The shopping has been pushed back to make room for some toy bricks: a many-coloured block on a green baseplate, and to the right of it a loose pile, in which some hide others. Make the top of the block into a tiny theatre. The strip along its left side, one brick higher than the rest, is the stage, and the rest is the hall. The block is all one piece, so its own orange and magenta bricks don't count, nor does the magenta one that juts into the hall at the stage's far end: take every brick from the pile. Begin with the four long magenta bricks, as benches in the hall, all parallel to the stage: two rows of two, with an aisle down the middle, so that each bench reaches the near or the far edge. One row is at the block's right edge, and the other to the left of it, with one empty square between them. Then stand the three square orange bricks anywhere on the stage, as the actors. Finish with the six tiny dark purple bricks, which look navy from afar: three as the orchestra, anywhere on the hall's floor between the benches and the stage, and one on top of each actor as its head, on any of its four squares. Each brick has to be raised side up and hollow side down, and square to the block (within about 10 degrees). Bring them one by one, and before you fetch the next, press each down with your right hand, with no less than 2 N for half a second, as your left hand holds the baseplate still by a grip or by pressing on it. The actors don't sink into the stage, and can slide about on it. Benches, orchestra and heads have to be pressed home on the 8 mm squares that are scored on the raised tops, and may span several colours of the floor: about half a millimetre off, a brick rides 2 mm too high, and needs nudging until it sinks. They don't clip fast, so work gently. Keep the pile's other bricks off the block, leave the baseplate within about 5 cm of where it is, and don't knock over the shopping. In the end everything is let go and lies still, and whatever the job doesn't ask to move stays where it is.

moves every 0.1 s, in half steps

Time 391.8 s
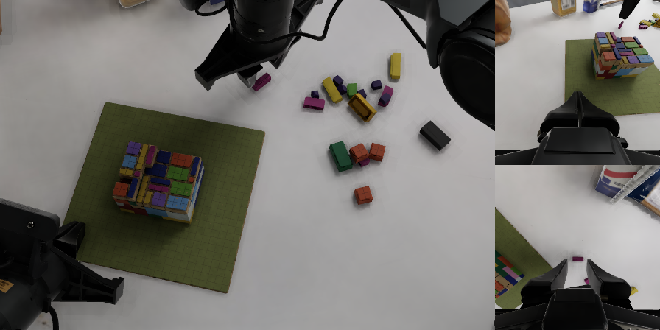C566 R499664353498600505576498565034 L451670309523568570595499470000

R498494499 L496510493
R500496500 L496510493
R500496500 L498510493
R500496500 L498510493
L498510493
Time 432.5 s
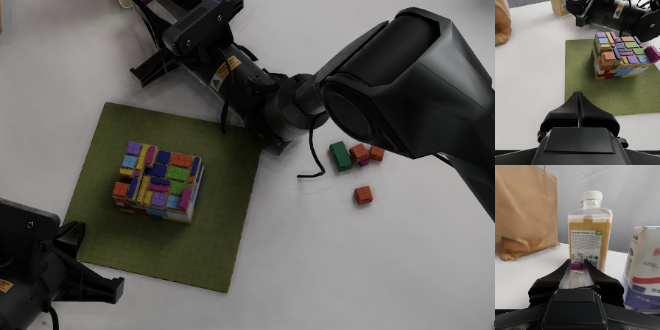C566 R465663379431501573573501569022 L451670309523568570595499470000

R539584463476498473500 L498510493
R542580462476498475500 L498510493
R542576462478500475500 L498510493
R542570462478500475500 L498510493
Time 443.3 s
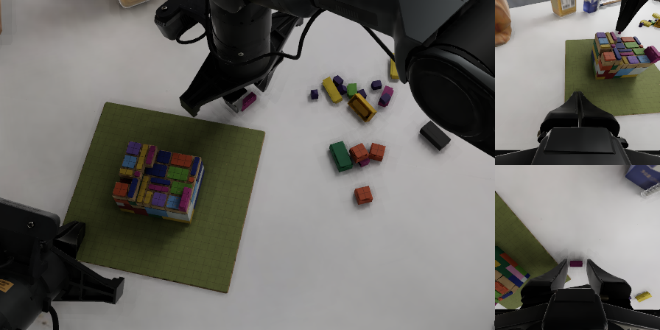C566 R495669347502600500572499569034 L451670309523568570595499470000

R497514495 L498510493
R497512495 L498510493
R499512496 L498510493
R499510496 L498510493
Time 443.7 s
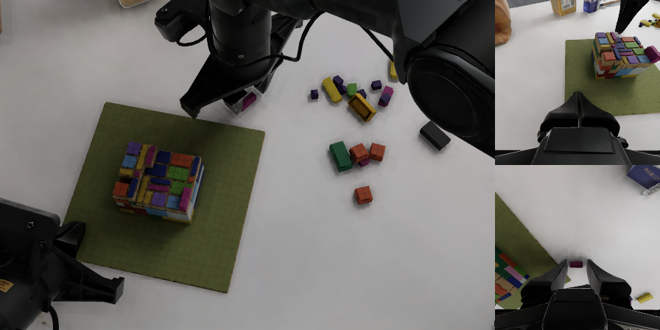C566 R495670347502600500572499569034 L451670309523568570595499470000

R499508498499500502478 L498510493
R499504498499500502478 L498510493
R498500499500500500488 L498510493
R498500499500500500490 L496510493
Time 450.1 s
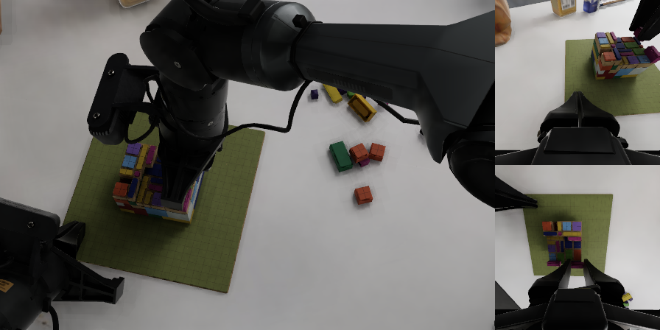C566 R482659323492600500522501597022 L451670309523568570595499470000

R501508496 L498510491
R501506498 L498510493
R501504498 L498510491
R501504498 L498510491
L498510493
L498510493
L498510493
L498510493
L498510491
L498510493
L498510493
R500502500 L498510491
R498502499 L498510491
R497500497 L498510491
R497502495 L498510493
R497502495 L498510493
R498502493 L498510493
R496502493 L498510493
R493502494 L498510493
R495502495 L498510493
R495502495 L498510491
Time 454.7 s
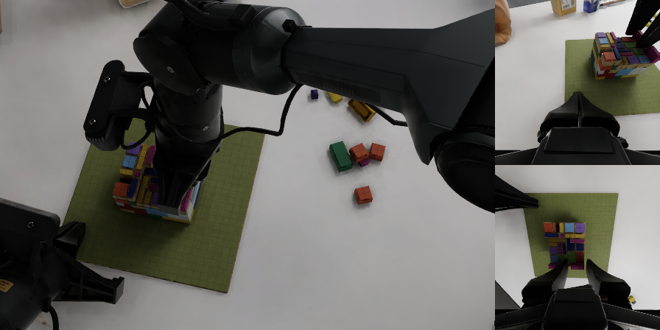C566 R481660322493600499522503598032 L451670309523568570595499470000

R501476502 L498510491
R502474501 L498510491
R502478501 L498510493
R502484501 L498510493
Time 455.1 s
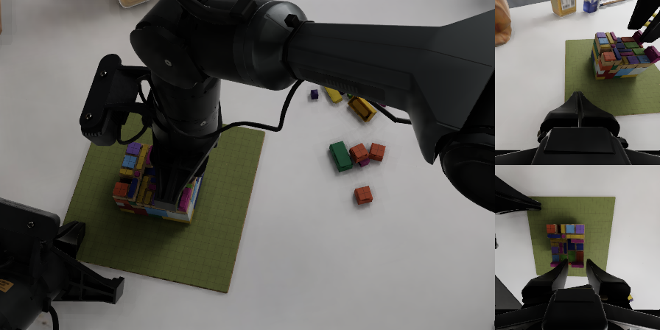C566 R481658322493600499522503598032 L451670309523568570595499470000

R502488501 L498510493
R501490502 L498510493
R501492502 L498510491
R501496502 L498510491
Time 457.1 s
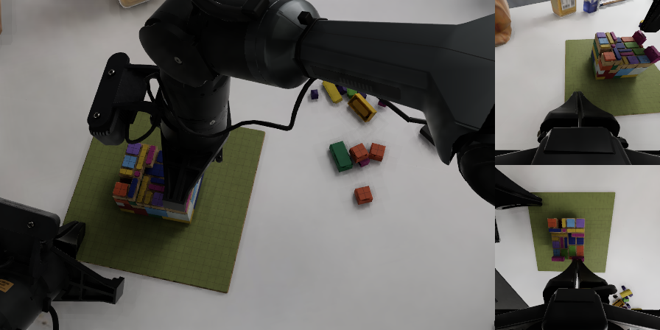C566 R483657321494600499522503598000 L451670309523568570595499470000

R499520502 L498510491
R499522504 L498510493
R499526504 L498510493
R499522502 L498510493
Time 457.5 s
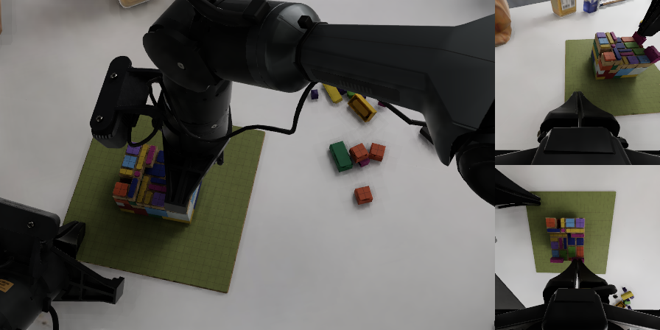C566 R483658321493600499522502598000 L451670309523568570595499470000

R499518502 L498510491
R499518502 L498510491
R499518502 L498510493
R499518502 L498510493
R499518502 L498510493
R499516502 L498510491
R499514502 L498510491
R499516502 L498510493
R499514502 L498510493
R501514502 L498510493
R501514502 L498510491
R499514502 L498510491
R499514502 L498510493
R499514502 L498510493
R499514502 L498510493
R499514502 L498510491
R501494502 L498510491
R503472503 L498510491
R503474503 L498510493
R503478503 L498510493
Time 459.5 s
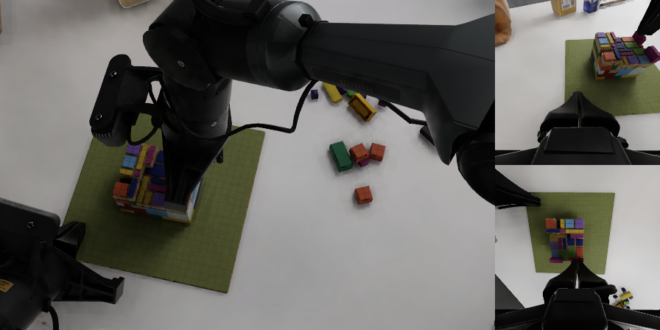C566 R483658322492600499521502598000 L451670309523568570595499470000

R504474501501516498500 L498510493
R504472499499530498500 L498510493
R510468503499544496500 L498510491
R513466506501546496500 L498510493
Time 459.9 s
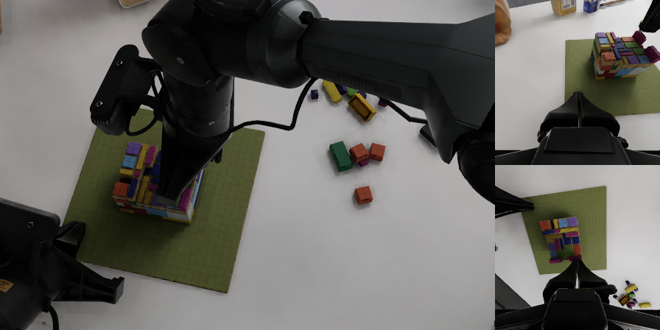C566 R484657322494600499537503593000 L451670309523568570595499470000

R520466510501548496514 L498510491
R524468511501548498514 L498510491
R529472514499548498510 L498510493
R537474516499548496500 L498510493
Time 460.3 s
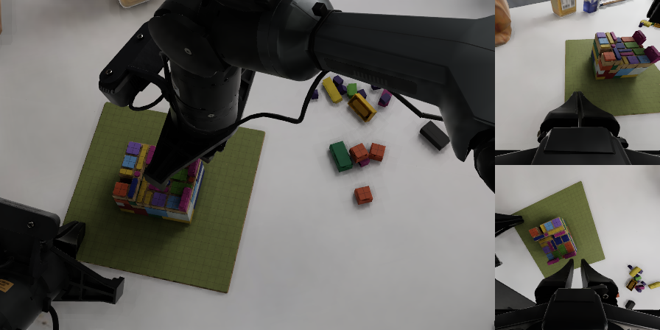C566 R486654324495600501559502581012 L451670309523568570595499470000

R543478516497550495500 L498510493
R548480515497550495500 L498510493
R551482518497550495500 L498510493
R553482519499548496500 L498510491
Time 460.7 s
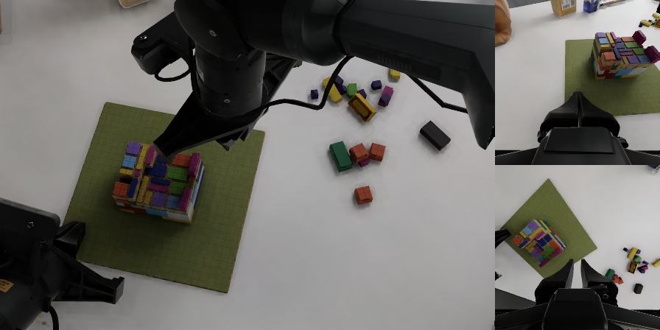C566 R493654327498600500579502562012 L451670309523568570595499470000

R554484521499548498500 L498510491
R556484524499548498500 L498510493
R558486524499548498500 L498510493
R558488524499548498500 L498510493
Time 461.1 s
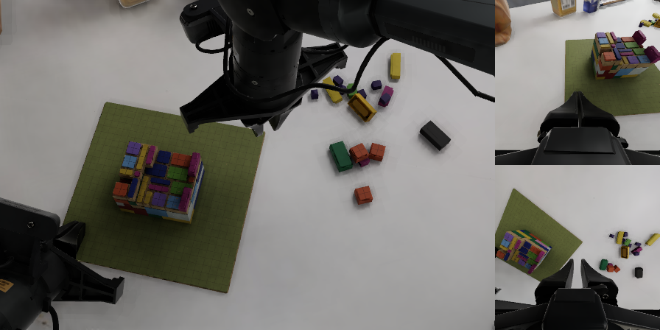C566 R501654331500600499592501539012 L451670309523568570595499470000

R558490522496548499500 L498510491
R558490524496550499500 L498510491
R558492524498550499500 L498510493
R556492524498550499500 L498510493
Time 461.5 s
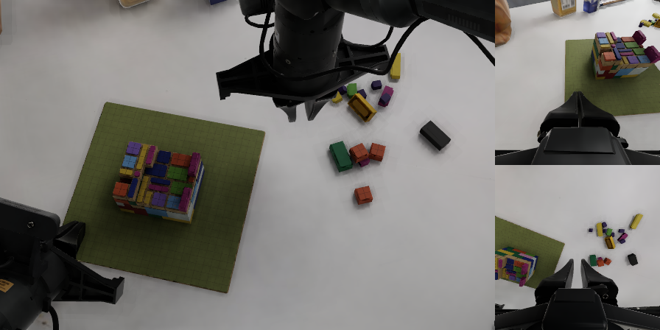C566 R511655335501600497599500513013 L451670309523568570595499470000

R554492523498548501500 L498510493
R551494524498548501500 L498510493
R549494524499548502500 L498510493
R550496522499550502500 L498510493
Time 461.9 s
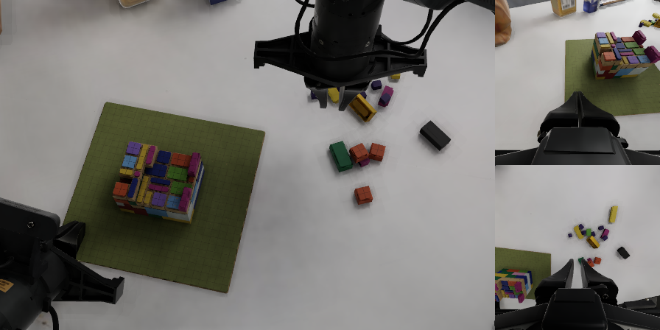C566 R518656338501600496600499491013 L451670309523568570595499470000

R548498521497550503500 L498510491
R546498521497550503500 L498510493
R542500520497550503500 L498510493
R539502517497550503500 L498510493
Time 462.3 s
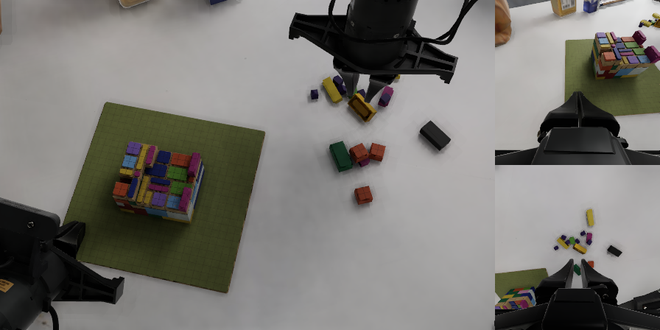C566 R527657343499600495592499462013 L451670309523568570595499470000

R537502516497550503500 L498510493
R534504513497548503500 L498510493
R523502508498534501500 L498510493
R517504505498534501500 L498510491
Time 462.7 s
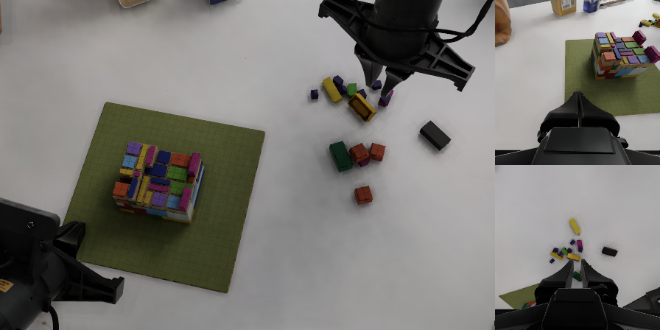C566 R532659345497600495581499442013 L451670309523568570595499470000

R515504504498534501500 L498510491
R515504504497532503500 L498510491
R513506504497526503500 L498510493
R510506503498520501500 L498510493
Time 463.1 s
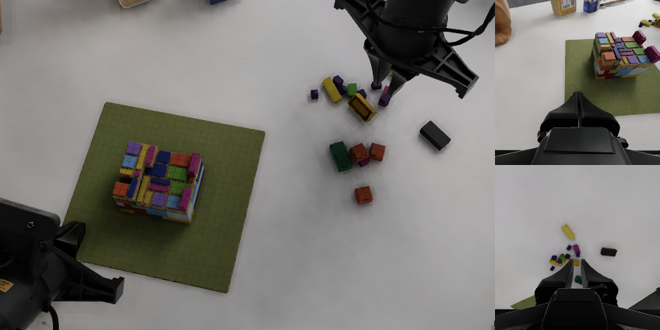C566 R535660347495600495572500431013 L451670309523568570595499470000

R508508502498516501500 L498510493
R508508502498516501500 L498510493
R510508503498514501500 L498510493
R506502500498512501500 L498510493
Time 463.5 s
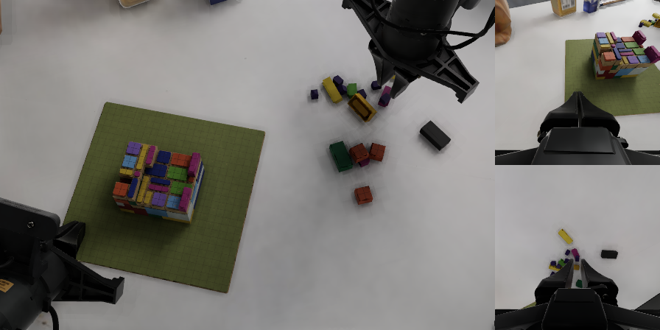C566 R536663347495600495567500426013 L451670309523568570595499470000

R502498499498508501500 L498510493
R501496498 L498510491
R499494498 L498510491
R499494498 L498510491
R499494498 L498510493
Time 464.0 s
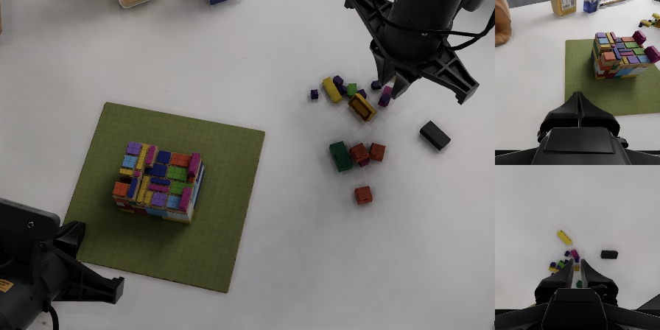C566 R537663347494600494566500425013 L451670309523568570595499470000

R499494498 L498510493
R500494500 L498510493
R500494500 L498510493
R500496500 L498510491
R500496500 L498510491
R500496500 L498510493
L498510493
L498510493
L498510493
L498510493
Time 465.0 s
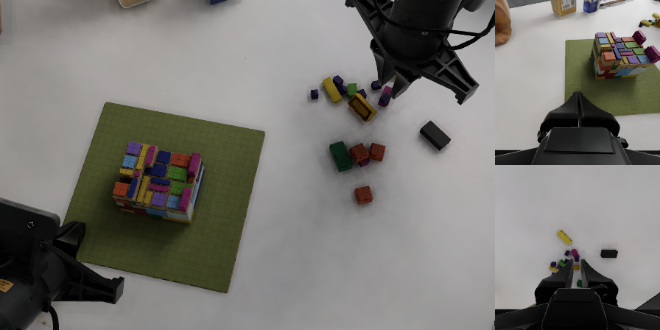C566 R537663347494600494565500424013 L451670309523568570595499470000

L498510493
R498510499499498489500 L498510493
R498520499498498483500 L498510491
R499526498500496479500 L498510491
R499530496498494483500 L498510493
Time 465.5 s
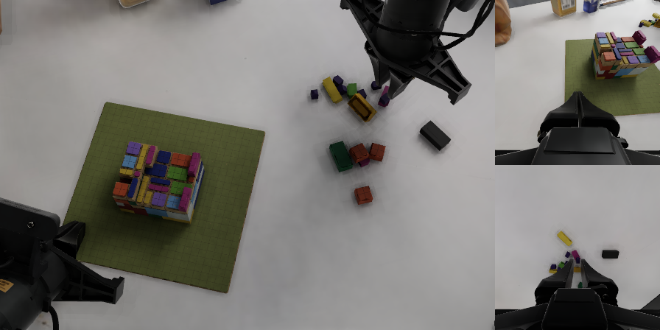C566 R536664348500600494564496423013 L451670309523568570595499470000

R501528496499496489500 L498510493
R502526501500496494500 L498510493
R499526502 L498510491
R499526502 L498510491
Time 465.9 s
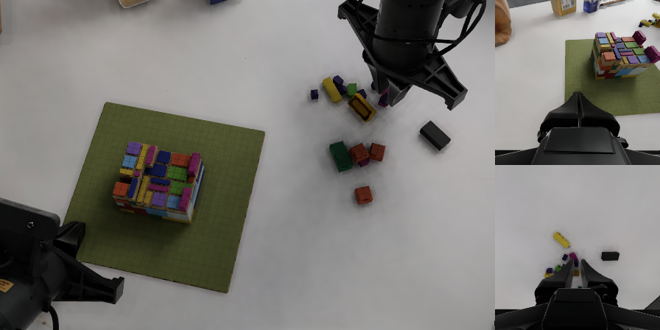C566 R537667347503600493564493424013 L451670309523568570595499470000

R498520499 L498510491
R498516499 L498510493
R501514498 L498510493
R501512496 L498510493
R501512496 L498510491
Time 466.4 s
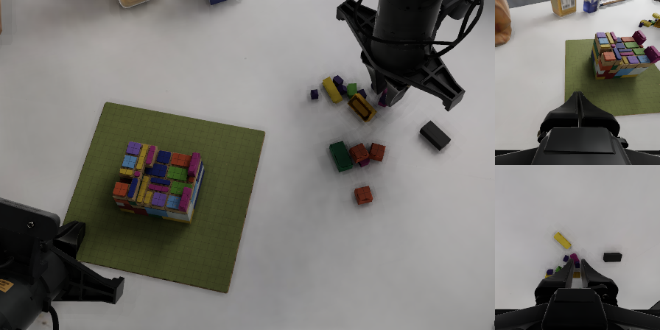C566 R536668348503600493564493424013 L451670309523568570595499470000

R501512496 L498510493
R501510496501496498487 L498510493
R501506498500498500487 L498510493
R501504498500500500494 L498510493
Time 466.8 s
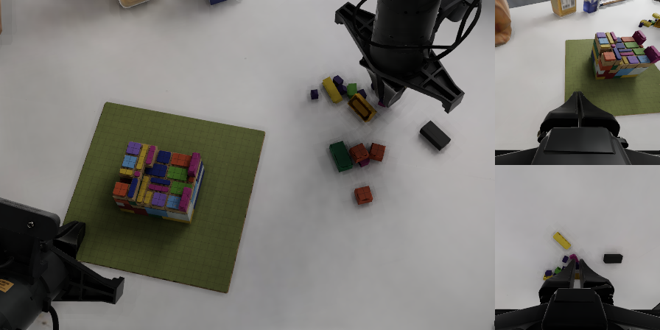C566 R536669347504600494565493425006 L451670309523568570595499470000

R501504498500500500494 L498510493
R501504498500500500494 L498510493
L498510491
L498510493
L498510493
L498510493
L498510491
L498510491
L498510491
L498510493
L498510493
L498510493
L498510493
L498510493
L498510491
R501484498 L498510491
R501468498 L498510491
R488466522511492507494 L498510493
R474466551523484513494 L498510493
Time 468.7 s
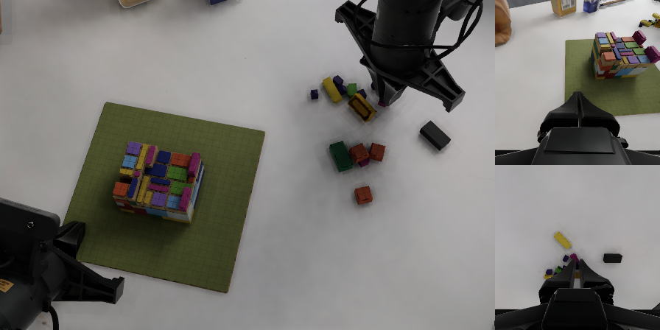C566 R536668347503600495566494425006 L451670309523568570595499470000

R460466570535476518494 L498510493
R451466582540474519494 L498510493
R445462580543472518494 L498510493
R441460577543470518494 L498510493
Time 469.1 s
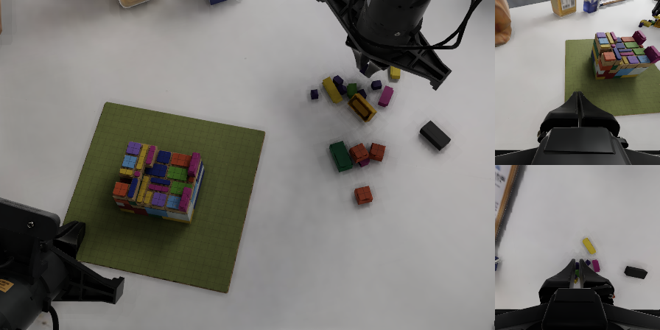C566 R530666358494599513576513436006 L451670309523568570595499470000

R440456575541470516494 L498510493
R439454572541468516494 L498510491
R434452567542470514494 L498510493
R431452564542470514494 L498510493
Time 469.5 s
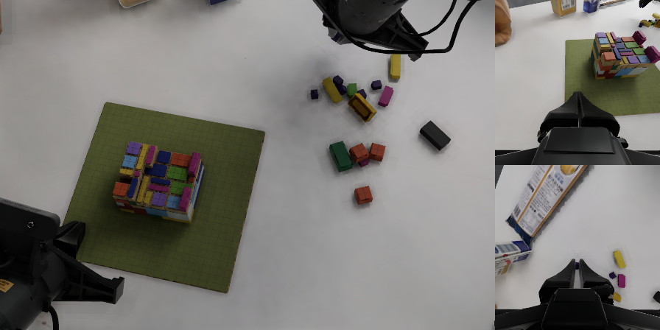C566 R521663367484594531584530455006 L451670309523568570595499470000

R428454559542470512494 L498510493
R429454555540468511494 L498510491
R426454550541468509494 L498510491
R425454548543468508494 L498510493
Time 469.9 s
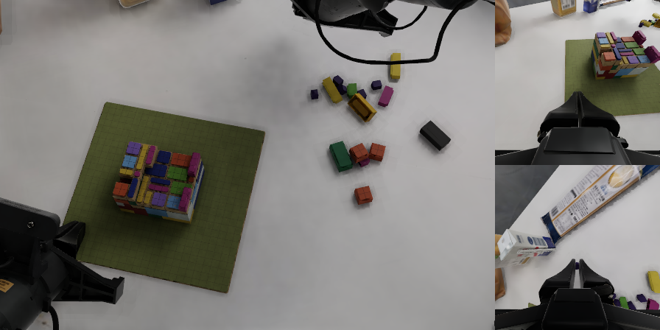C566 R511660374473585545589540478006 L451670309523568570595499470000

R422454543543470508494 L498510493
R421452538543470508494 L498510493
R422454535544470506494 L498510491
R423454531545468504494 L498510491
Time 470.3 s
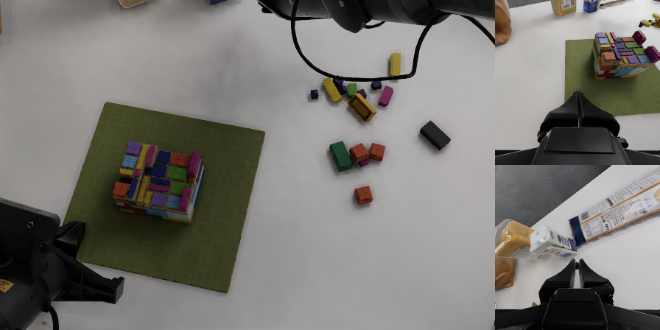C566 R499658378462574556589545501006 L451670309523568570595499470000

R422458526546470504494 L498510493
R421458524547470503494 L498510493
R424460519547472503494 L498510491
R425464515546474504494 L498510491
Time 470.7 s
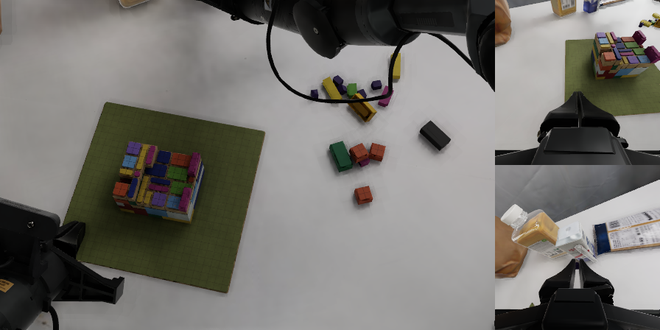C566 R488657379451561563587542527006 L451670309523568570595499470000

R428468511546474504494 L498510493
R429472508549476503494 L498510493
R435480503549476501494 L498510493
R438484500550478499494 L498510491
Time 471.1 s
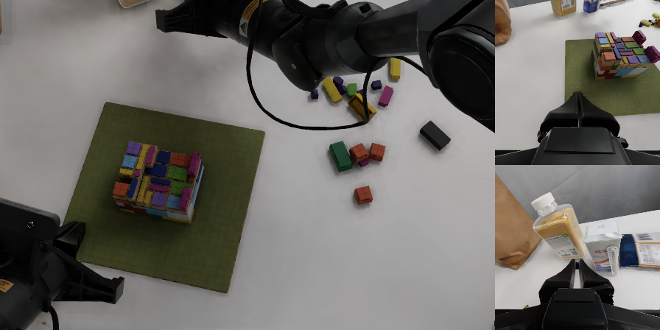C566 R477658378441546567581533549006 L451670309523568570595499470000

R445492497550480499494 L498510491
R450498494550482499494 L498510493
R459510491552484498494 L498510493
R468518489552486498494 L498510493
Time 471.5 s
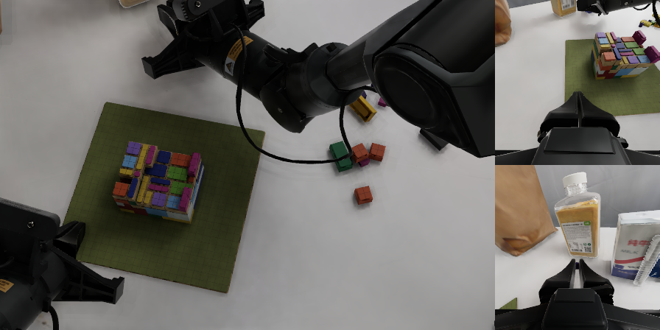C566 R470665374434532568574516565006 L451670309523568570595499470000

R478528488547488496494 L498510491
R489536487541492495494 L498510491
R496532491526496495494 L498510491
R505546489507500491494 L498510493
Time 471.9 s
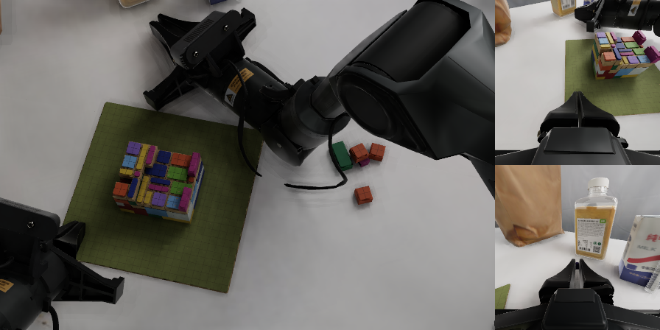C566 R468666372430515569570501571006 L451670309523568570595499470000

R515550483493502488494 L498510493
R523550477486502484494 L498510493
R531548469484502483494 L498510491
R534544466484502483494 L498510493
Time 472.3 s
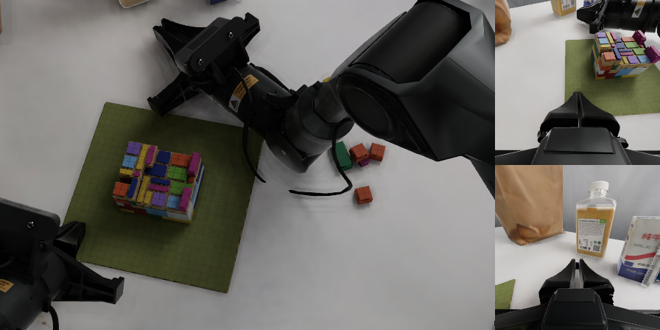C566 R470666369430516569570500571006 L451670309523568570595499470000

R527540476485502486494 L498510493
R526536480485502486494 L498510493
R526534482485502486494 L498510491
R526532482487502486494 L498510491
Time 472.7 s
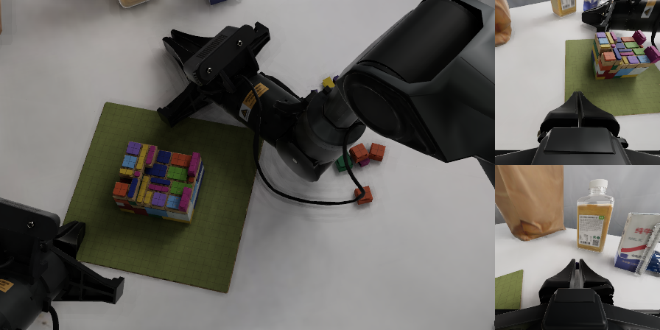C566 R472667366430519569570500571006 L451670309523568570595499470000

R520530487489502487494 L498510493
R520526489489502489494 L498510493
R522524489489502489494 L498510493
R522524487489502489494 L498510491
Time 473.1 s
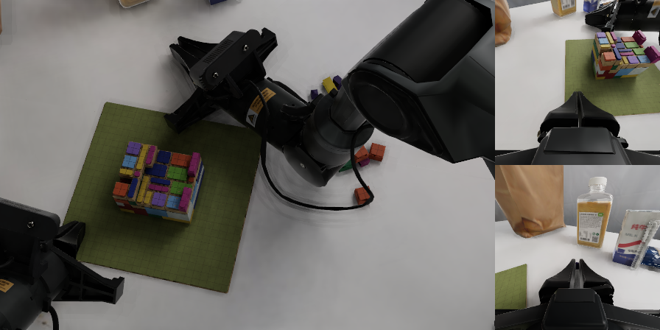C566 R475668364431523568570500571006 L451670309523568570595499470000

R520520487491502489494 L498510491
R517520492492502490494 L498510493
R511520497492502492494 L498510493
R508518500494502492494 L498510493
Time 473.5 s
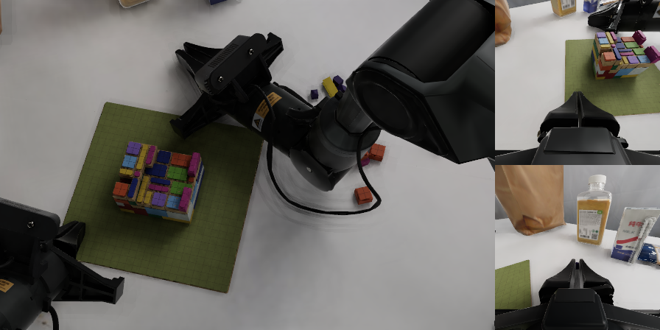C566 R476668363431525568570500571006 L451670309523568570595499470000

R508520500494502492494 L498510493
R508520500494502492494 L498510493
R508518500494502492494 L498510491
R508518500494502492494 L498510491
R506516500495502495494 L498510493
R504514499 L498510493
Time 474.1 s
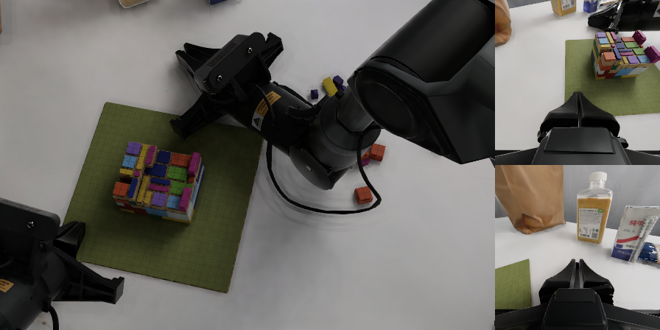C566 R476669363431526568570500571006 L451670309523568570595499470000

R504510499 L498510493
R504510499 L498510491
R504508501 L498510491
R504508501 L498510491
R504508501 L498510493
R502508499 L498510493
R502508499 L498510493
R502506499 L498510493
R502506501 L498510491
R502506501 L498510493
R502506501 L498510493
R502506499 L498510493
R511504491497500495494 L498510491
R519502482495500495494 L498510491
R525498478495500495494 L498510493
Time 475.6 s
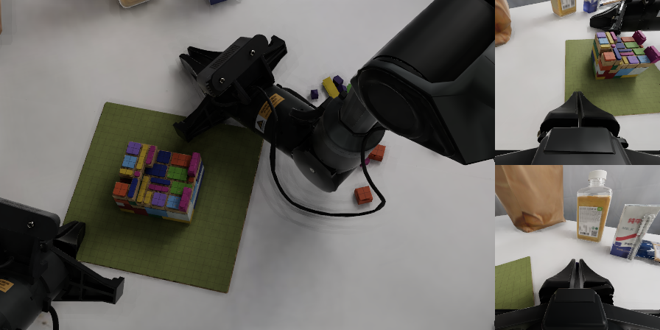C566 R478669361432529567570500571006 L451670309523568570595499470000

R525494476495500495494 L498510493
R525494476495500495494 L498510493
R525492476495500495494 L498510491
R525490476495500496494 L498510491
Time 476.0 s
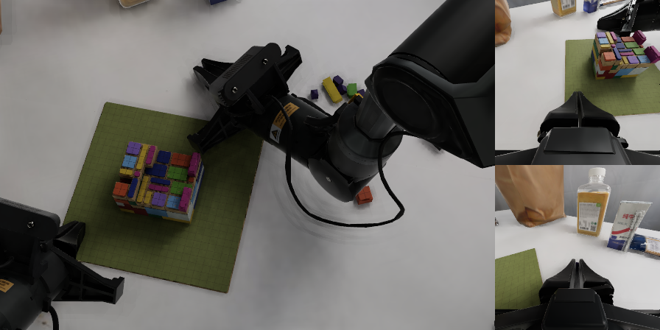C566 R482669357433534566570499571006 L451670309523568570595499470000

R523488475495500496494 L498510491
R523486477495500496494 L498510493
R523484477 L498510493
R520482479496500499494 L498510493
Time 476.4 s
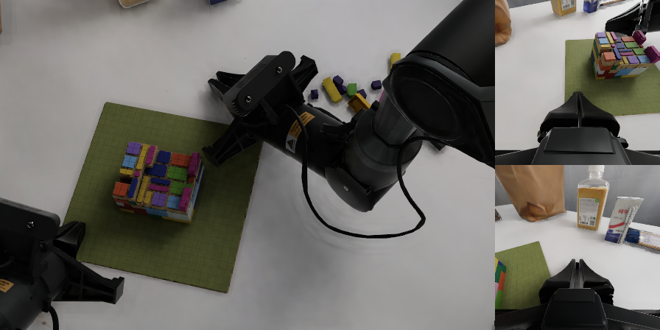C566 R487669352435539565570499571006 L451670309523568570595499470000

R520478479 L498510493
R520476481498500499494 L498510493
R519474482 L498510493
R508480492 L498510491
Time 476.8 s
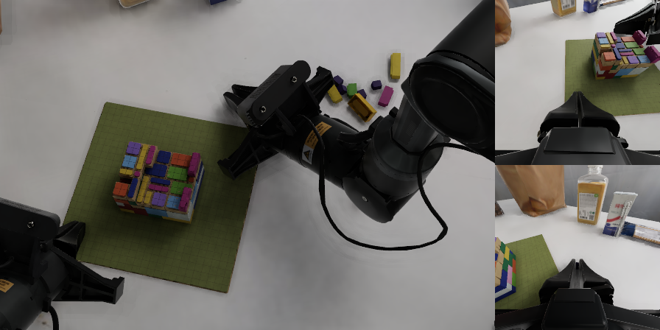C566 R491669348436544564570499571006 L451670309523568570595499470000

R500486500503500505494 L498510491
R494486507504502507514 L498510493
R494484507504502507508 L498510493
R494484507504500507505 L498510493
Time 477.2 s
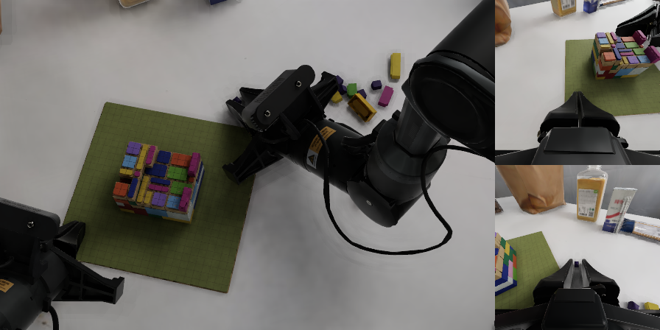C566 R492670347437545563571499571015 L451670309523568570595499470000

R491478510506500508500 L498510491
R492478508506500508500 L498510493
R492478508506500508500 L498510493
R492480508506500508500 L498510493
R492480508507500506500 L498508493
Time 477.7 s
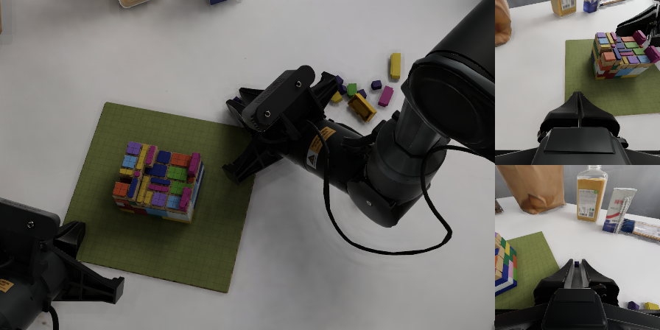C566 R492670347437545563571499571014 L451670309523568570595499470000

R492482508505500505500 L498508493
R494472507505500505500 L498510493
R495462505 L498510493
R502456507501498488500 L498508493
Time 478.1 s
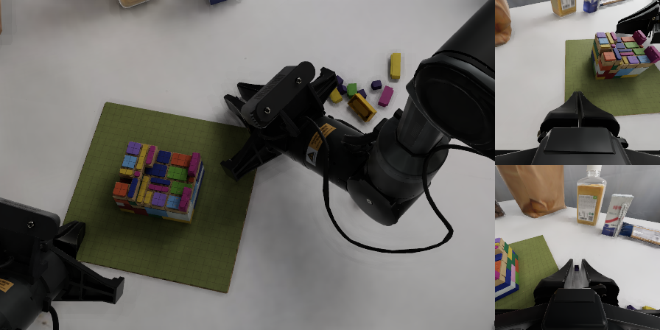C566 R492667347436543564571499571014 L451670309523568570595499470000

R513460504497494472500 L498508491
R531470502493492459513 L500510494
R543476501492492454513 L498510493
R555480503490492454507 L498508493
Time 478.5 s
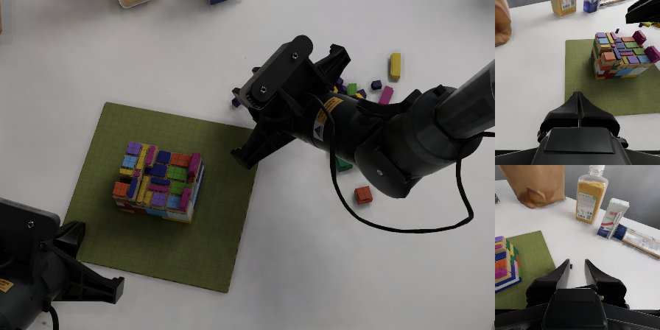C566 R496663347443555561568490573026 L451670309523568570595499470000

R562482502490492454500 L498508493
R572484503487494455500 L498510493
R577486500485494456500 L498510493
R581488501481496457500 L498508493
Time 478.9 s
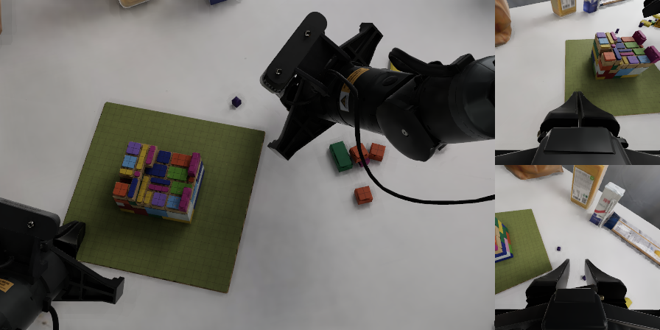C566 R509660347459574553561479576026 L451670309523568570595499470000

R582490502478496459500 L498508491
R581492501476494460500 L498510491
R581494499473494462500 L498510493
R575498498470492465500 L498508493
